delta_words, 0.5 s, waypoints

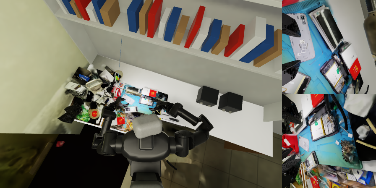R 82 1259 322, -68 70 23, -40 -9 -91, 82. L -181 1300 369, 55 71 44, 63 0 -78, 55. Camera 1369, -1 94 33, 100 1 0

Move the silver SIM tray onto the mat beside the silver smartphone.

R left 14 down 3 away 8 tipaway 5 ccw 5 tipright 1 L right 14 down 16 away 14 tipaway 0 close 2
